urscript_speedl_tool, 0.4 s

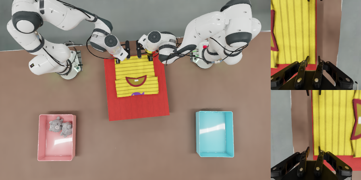R -126 1410 376, 3 100 1, 9 1 -100, 36. L 95 1411 394, -3 100 -1, -10 0 99, 36. Camera 1519, 0 100 9, 100 0 0

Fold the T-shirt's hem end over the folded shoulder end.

speedl(in_tool([-0.001, -0.001, 0.000, 0.00, 0.00, 0.00]), a=5) # right
rq_move(254) # right
speedl(in_tool([-0.001, -0.001, 0.001, 0.01, 0.00, 0.00]), a=5) # left
rq_move(254) # left
